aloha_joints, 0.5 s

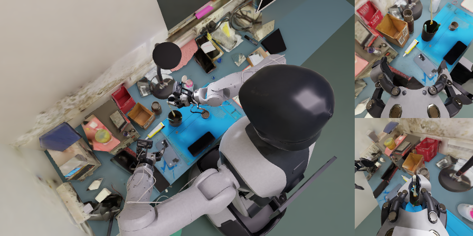R joints -21 -60 4 -108 -8 32 13, 439 109 239, 56 72 -41, 68 -69 -27, 7. L joints 103 34 -52 -123 16 -8 33, 317 320 207, 55 -56 -62, -71 -70 0, 120. Camera 113 308 1296, 21 -16 -96, -62 -78 -1
[1.790, 0.598, -0.904, -2.144, 0.283, -0.144, 0.571, 1.00, -0.363, -1.041, 0.061, -1.892, -0.139, 0.551, 0.230, 0.06]

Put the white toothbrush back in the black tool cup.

[1.790, 0.598, -0.904, -2.144, 0.283, -0.144, 0.571, 1.00, -0.423, -1.052, 0.019, -1.822, -0.175, 0.496, 0.158, 0.00]
